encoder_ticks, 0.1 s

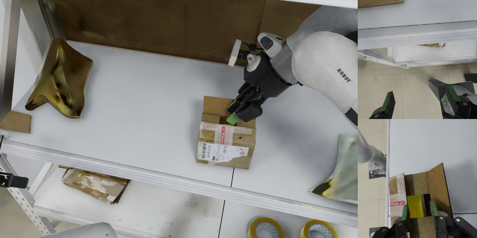R joints 49 -35 -21 -118 19 97 -57, 328 -55 560, -9 54 -84, 99 0 -10, 40. L joints 26 -86 32 -159 15 98 38, 146 505 393, 46 -3 -89, -2 -100 2, 88. Camera -235 -14 1143, 67 11 -74, 16 -99 0
2602,1651,1812,710,2268,3148,1400,40,2341,1073,2412,242,2220,3159,2485,88

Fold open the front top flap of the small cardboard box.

2619,1727,1786,803,2287,3027,1429,40,2341,1073,2412,242,2220,3159,2485,88
